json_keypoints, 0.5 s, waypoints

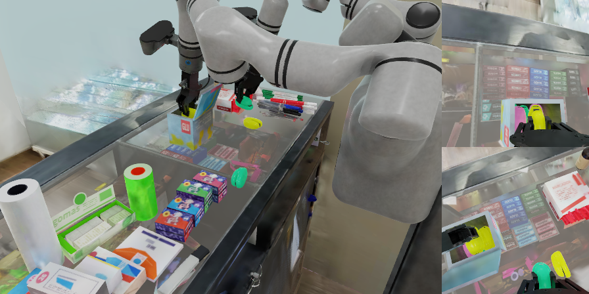R 371 -88 116, 30 -6 -95, -35 -94 -5, 21. L 485 13 96, 26 -25 -93, -1 -97 26, 23. Camera 9 683 463, 42 -75 -51, -87 -49 0
{"right": {"points": [334.5, -79.8, 229.8, 377.8, -68.4, 116.6, 363.4, -106.8, 114.7]}, "left": {"points": [453.8, 42.9, 208.5, 484.3, -8.3, 102.0, 484.7, 33.7, 90.8]}}

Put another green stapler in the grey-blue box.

{"right": {"points": [396.3, -101.4, 241.7, 438.7, -89.6, 129.0, 433.8, -120.0, 128.2]}, "left": {"points": [454.1, 43.0, 208.7, 484.7, -12.1, 103.4, 485.0, 37.6, 90.1]}}
